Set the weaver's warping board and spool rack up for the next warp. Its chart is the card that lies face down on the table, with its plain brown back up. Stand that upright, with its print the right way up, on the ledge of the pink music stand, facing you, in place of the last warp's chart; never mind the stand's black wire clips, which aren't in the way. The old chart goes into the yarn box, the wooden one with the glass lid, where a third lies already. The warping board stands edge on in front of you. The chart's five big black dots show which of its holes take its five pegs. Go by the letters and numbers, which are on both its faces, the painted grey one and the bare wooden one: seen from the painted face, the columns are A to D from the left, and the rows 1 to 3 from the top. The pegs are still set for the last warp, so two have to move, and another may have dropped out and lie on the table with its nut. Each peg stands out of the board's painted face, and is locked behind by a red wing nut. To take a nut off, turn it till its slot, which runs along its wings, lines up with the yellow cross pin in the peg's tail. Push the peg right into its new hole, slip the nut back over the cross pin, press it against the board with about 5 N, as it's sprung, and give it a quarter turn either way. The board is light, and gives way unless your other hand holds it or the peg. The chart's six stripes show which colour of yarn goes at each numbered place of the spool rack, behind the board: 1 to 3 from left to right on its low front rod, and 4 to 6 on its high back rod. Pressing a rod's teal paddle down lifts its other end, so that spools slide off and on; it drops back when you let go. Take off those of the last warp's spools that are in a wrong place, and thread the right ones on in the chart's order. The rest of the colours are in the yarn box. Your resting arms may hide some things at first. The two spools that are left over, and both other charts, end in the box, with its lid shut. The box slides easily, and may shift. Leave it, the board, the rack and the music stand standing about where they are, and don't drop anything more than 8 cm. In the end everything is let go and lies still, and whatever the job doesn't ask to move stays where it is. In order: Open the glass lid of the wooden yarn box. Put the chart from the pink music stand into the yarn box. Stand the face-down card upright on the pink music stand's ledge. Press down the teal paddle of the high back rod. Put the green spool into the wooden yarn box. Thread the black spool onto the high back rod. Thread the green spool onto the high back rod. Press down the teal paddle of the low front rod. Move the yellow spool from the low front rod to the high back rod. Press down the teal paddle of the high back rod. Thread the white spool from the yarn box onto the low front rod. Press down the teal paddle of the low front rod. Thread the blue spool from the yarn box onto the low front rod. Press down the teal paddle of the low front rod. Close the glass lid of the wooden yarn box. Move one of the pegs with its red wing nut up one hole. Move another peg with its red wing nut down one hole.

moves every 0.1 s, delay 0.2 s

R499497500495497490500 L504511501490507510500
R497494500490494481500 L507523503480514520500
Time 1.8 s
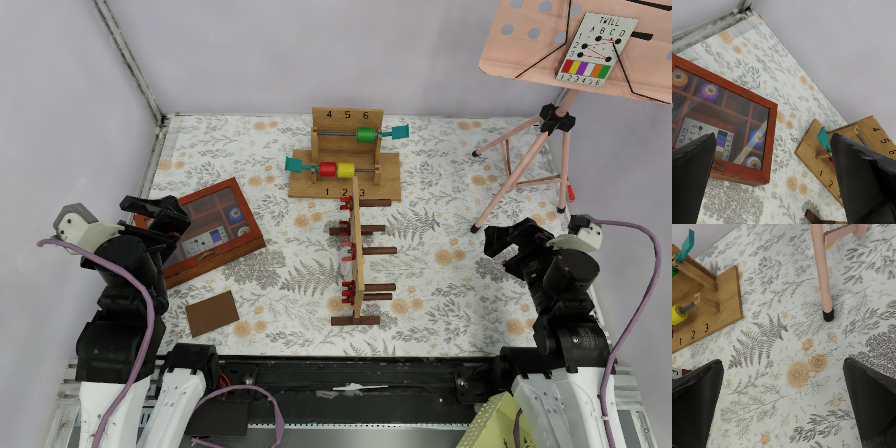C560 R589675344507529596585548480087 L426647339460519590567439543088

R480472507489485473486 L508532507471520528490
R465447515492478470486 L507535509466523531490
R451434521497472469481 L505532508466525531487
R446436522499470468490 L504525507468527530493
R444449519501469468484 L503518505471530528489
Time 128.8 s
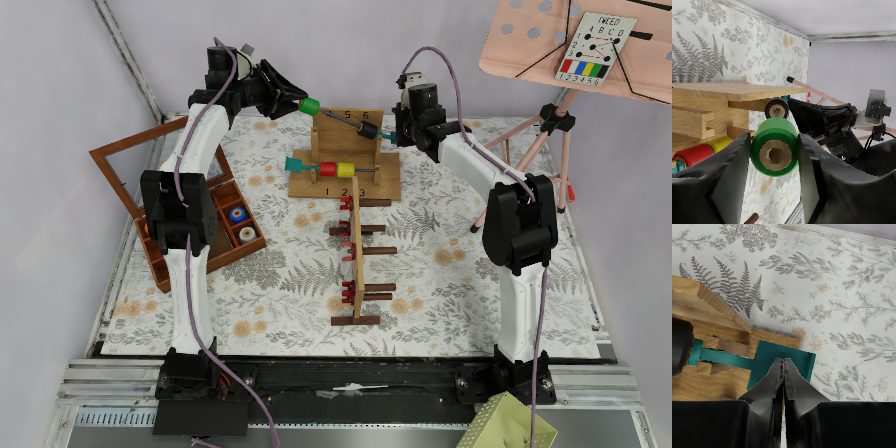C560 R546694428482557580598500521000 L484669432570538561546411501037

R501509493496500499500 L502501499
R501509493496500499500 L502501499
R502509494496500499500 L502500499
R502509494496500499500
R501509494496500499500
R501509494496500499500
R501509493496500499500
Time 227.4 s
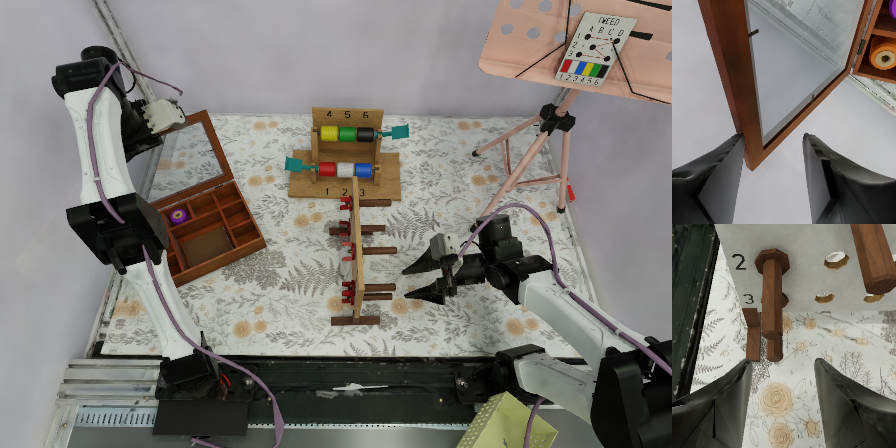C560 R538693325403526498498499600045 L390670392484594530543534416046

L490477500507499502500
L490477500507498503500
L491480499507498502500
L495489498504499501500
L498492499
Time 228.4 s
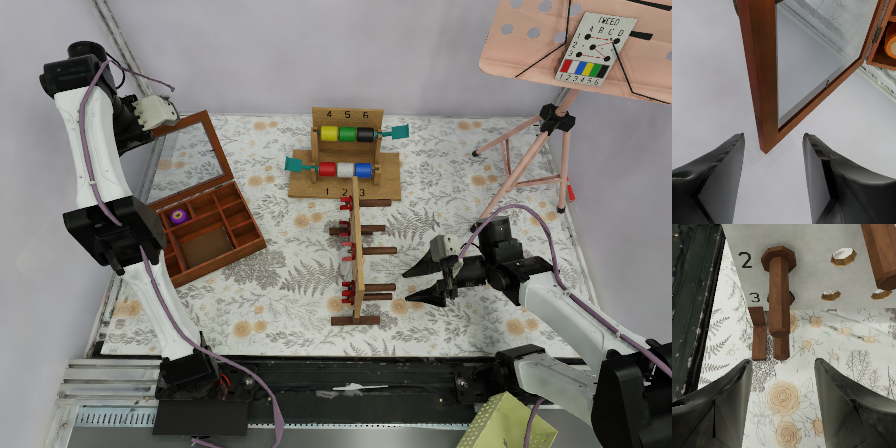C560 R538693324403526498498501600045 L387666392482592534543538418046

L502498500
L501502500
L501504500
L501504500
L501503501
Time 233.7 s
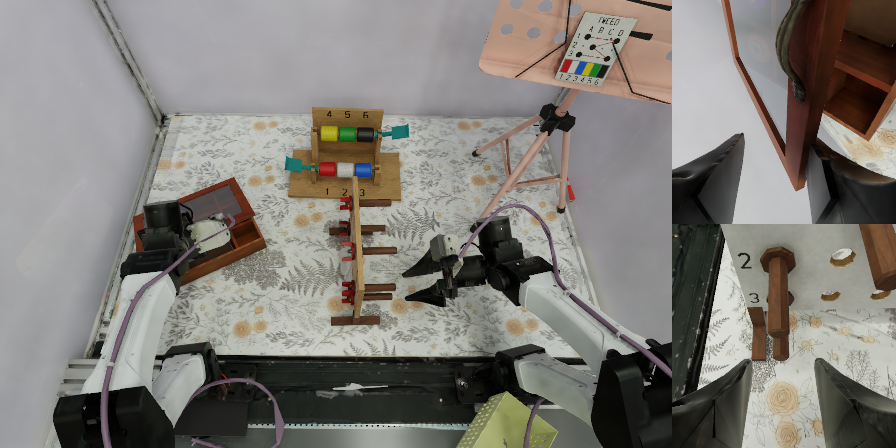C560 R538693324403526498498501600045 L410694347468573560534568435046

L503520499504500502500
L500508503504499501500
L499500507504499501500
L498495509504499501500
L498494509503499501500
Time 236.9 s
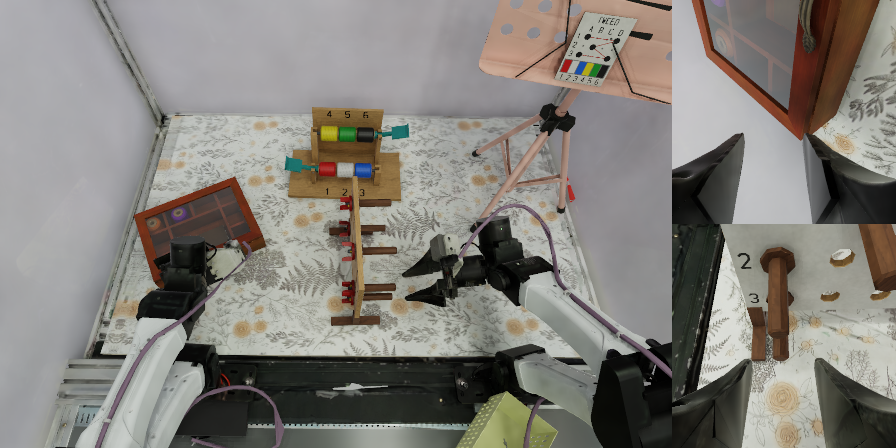C560 R538693324403526498498501600045 L417700338469568567534574441046

L577507515500522463500
L586522512495526460500
L593523506491529459500
L597518501491531458500
L598512489488533458505
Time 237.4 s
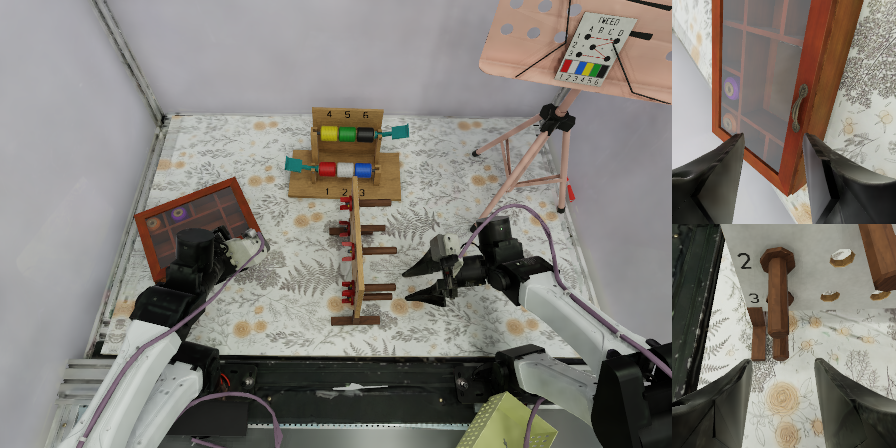C560 R538693324403526498498501600045 L441692345509563577546566440046

L596508480487534459505
L591506467483536461505
L587503457481538463500
L576505446478539468500
L567507439476539472500
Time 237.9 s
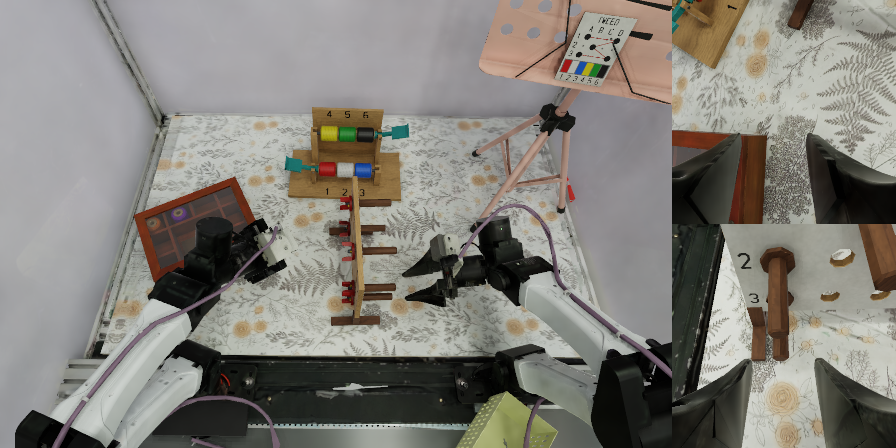C560 R538693324403526498498501600045 L475690345564550558543539418051

L551510439476535479500
L538514442477531484500
L522518453480523491500
L512522462483517496500
L504523472487511500500
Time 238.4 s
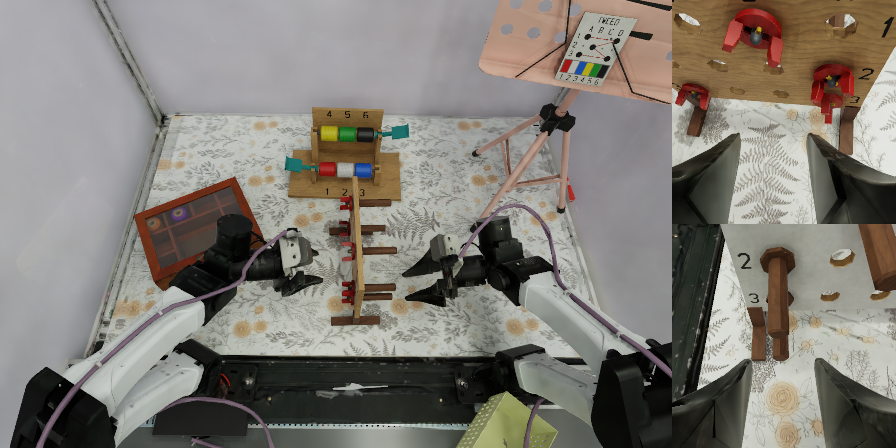C560 R538693324403526498498501600045 L498686330593532518514514402051

L499524478489507501500
L496524481490504502500
L496525482490503503500
L495526483489503504500
L495525483490503504500
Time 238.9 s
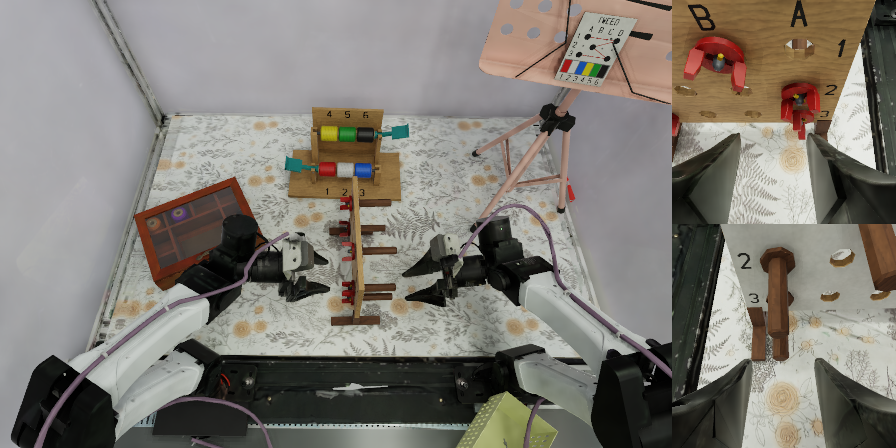C560 R538693324403526498498501600045 L501685326596528508505509401051

L495522486491503503500
L496517489492502503500
L498510494495501502500
L499504497
hold
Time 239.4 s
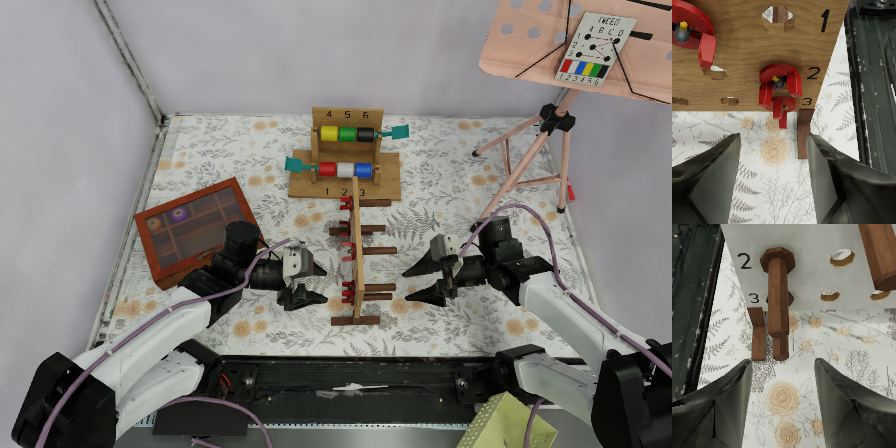C560 R538693324403526498498501600045 L500691322595530503503502400051

hold
hold
hold
hold
R497495506509500503500 L506491497488501495500
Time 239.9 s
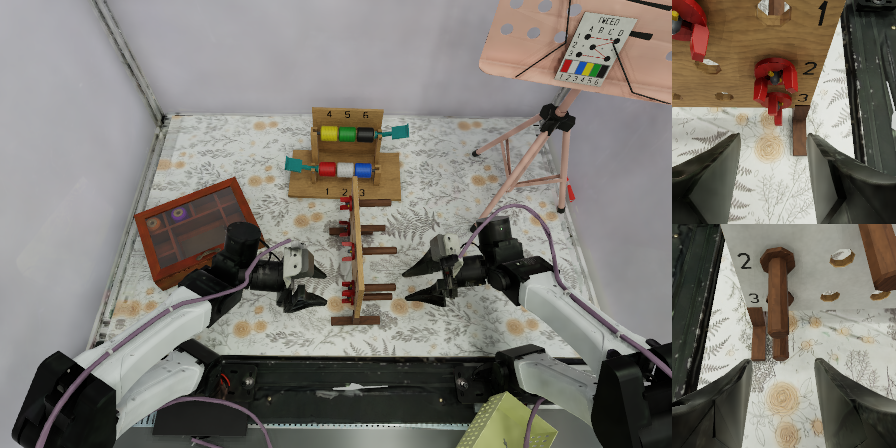C560 R538693324403526498498501600045 L500691322595531502502500400051

R494489511518501506500 L512482494476502490500
R494493504518500506500 L515484496466502489500
R495502492513499505500 L516485501462502490500
R497507489506499503500 L513490507465501493505
R498509491 L510491512470500495505
R499507495 L508488515481499495500
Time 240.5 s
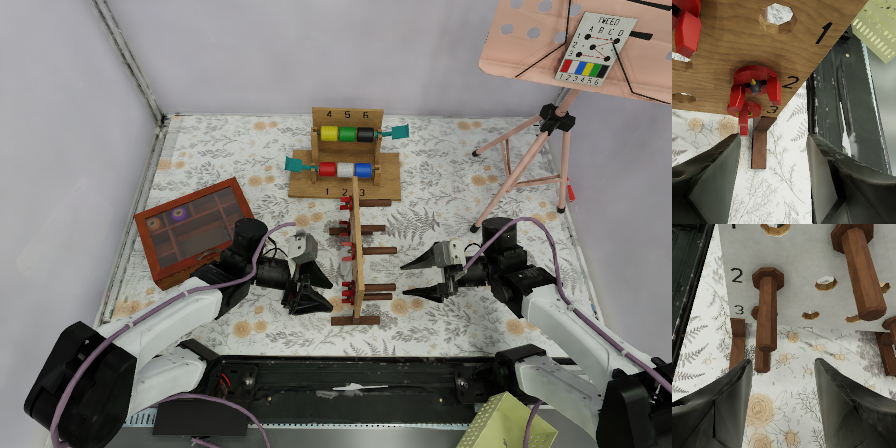C560 R537689325402520501498483598045 L503693318596525491501464407052

R500508496 L506486516490499496500
R500509496497500499500 L505485515498499496500
R501510495497500499500 L504484514502499496500
R501510495496500499500 L504485513504499496500
R501510496497500499500 L503486513505499496500
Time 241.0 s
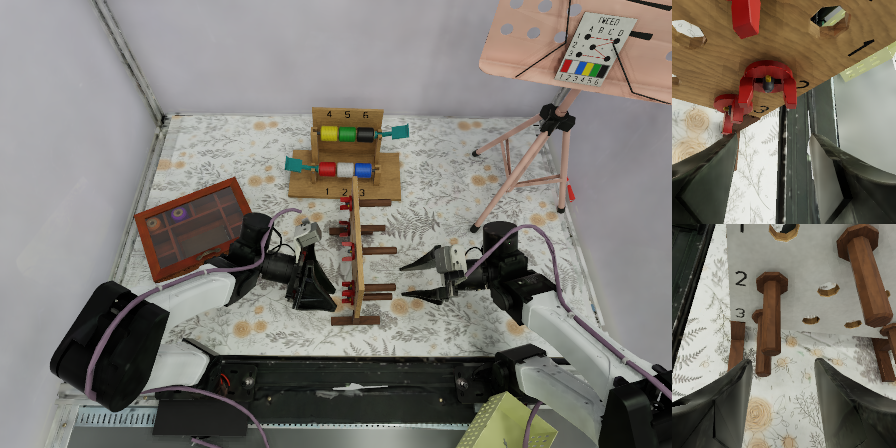C560 R536689325402519502498480598045 L505695319596522485502439421056

R500507497 L503487513506499497500
R500504499 L503488512506499497500
L503490511505500497500
L502493507503500498500
L500497504
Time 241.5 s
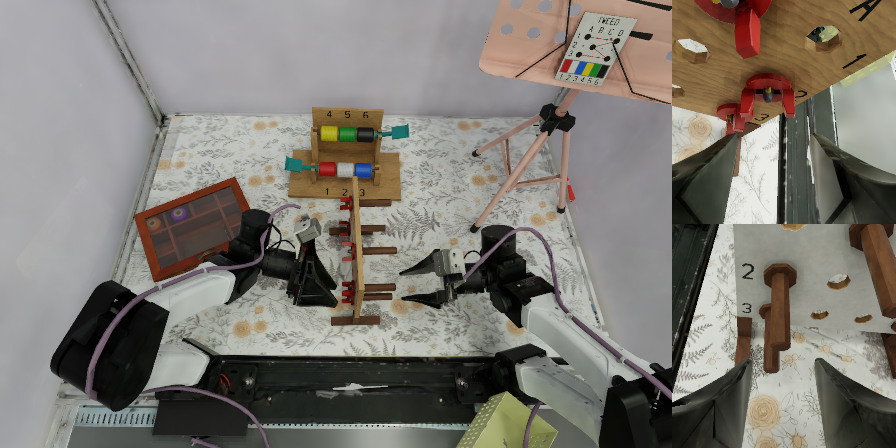C560 R536691323402520501497482598045 L505692320597520486501440420056

hold
hold
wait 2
R491496506501504500500 L508498504501497500500
R483492513502507501500 L516497509502495499500
R477494508501504501500 L520499507502496500500
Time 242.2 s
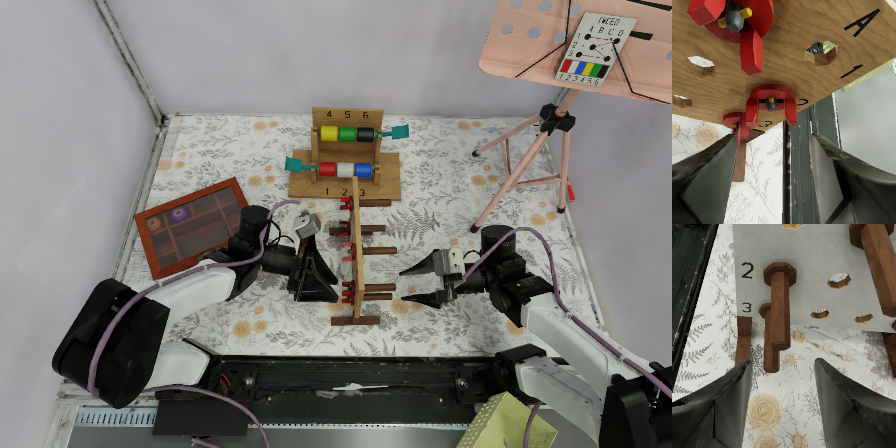C560 R536692323402520501498482598045 L506691322597519487500442419056

R476495504501502501500 L521502503501498501500
R482498500500501501500 L514502501
R487499497500500500500 L509501501501499501500
R494498500 L505502502
R497497502 L504502502
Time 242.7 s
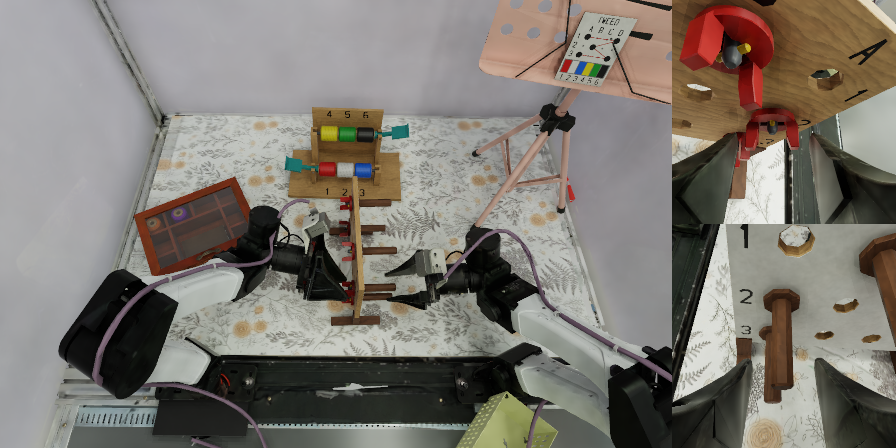C560 R529692323402520501497483599045 L510691323597518487500443418056

R499498503 L504503501
R499497503 L503503501
R499497502 L503503501
R499497502 L503502501
R499498501 L502502501
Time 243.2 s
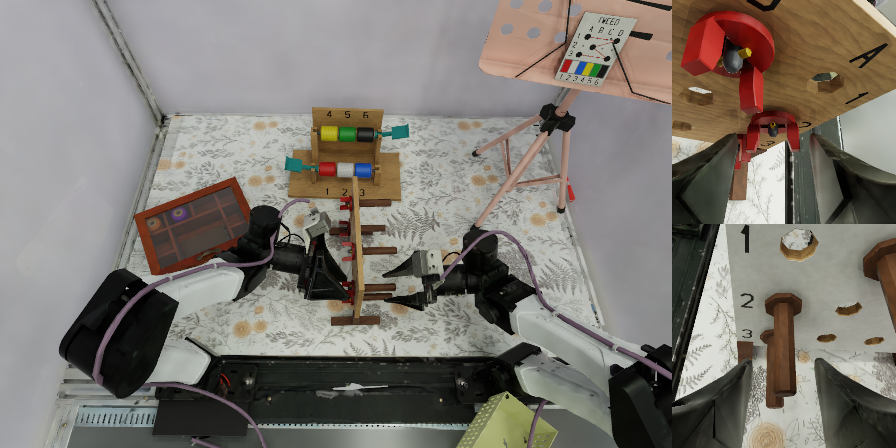C560 R528692323402521501498484599045 L511691323597518487500443418056

R499498501
R499498501
hold
hold
hold
